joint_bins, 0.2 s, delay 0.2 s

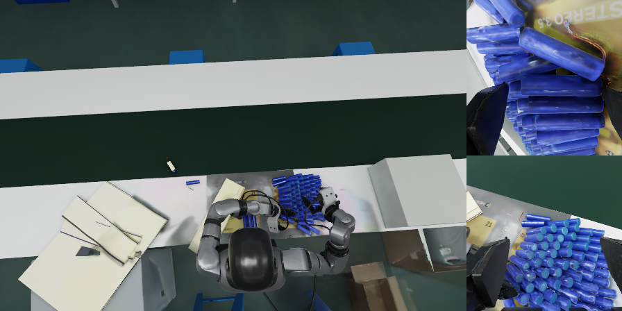R joints 3 -49 -53 -38 26 81 61, 232 -279 199, 73 32 -60, 37 -93 -4, 80. L joints -81 4 -98 20 28 -8 -20, 177 -200 42, -5 -70 -71, 23 69 -69, 79. Camera 68 55 1104, 36 -2 -93, -6 -100 0

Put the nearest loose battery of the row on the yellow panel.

128 128 128 128 128 128 128 255 128 128 128 128 128 128 128 255
